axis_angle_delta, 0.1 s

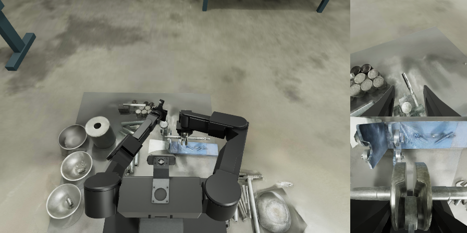R 437 -101 297, -17 0 -99, -5 -100 1, 42. L 644 33 254, 76 -34 -55, -41 -91 -1, 38. Camera -165 -41 1421, 55 0 -84, 1 -100 1

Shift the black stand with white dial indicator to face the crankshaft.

right position: 0.0 0.0 0.0; gripper: 0.0
left position: -0.7 0.9 -2.2; rotation: 0.26 0.90 0.35 3.0; gripper: 5.0
